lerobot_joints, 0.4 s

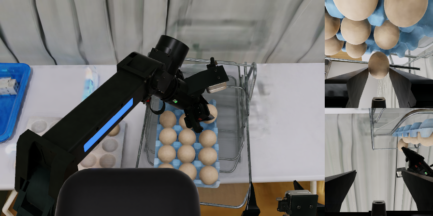R joints 2 4 1 0 1 2, 250 -247 243, 99 2 -12, -2 100 1, 86. L joints -33 138 132 -48 29 38, 450 -140 224, 12 -69 -72, 98 18 -2, 39. Camera -7 -5 856, 59 -4 -80, -3 -100 3
{"right_j1.pos": 2.5, "right_j2.pos": 3.8, "right_j3.pos": 0.7, "right_j4.pos": 0.0, "right_j5.pos": 1.0, "right_j6.pos": 1.9, "right_grip.pos": 100, "left_j1.pos": -33.3, "left_j2.pos": 137.6, "left_j3.pos": 132.5, "left_j4.pos": -48.3, "left_j5.pos": 28.6, "left_j6.pos": 38.2, "left_grip.pos": 45}

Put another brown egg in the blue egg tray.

{"right_j1.pos": 2.5, "right_j2.pos": 3.8, "right_j3.pos": 0.7, "right_j4.pos": 0.0, "right_j5.pos": 1.0, "right_j6.pos": 1.9, "right_grip.pos": 100, "left_j1.pos": -33.1, "left_j2.pos": 137.3, "left_j3.pos": 124.6, "left_j4.pos": -40.7, "left_j5.pos": 28.9, "left_j6.pos": 38.5, "left_grip.pos": 37}
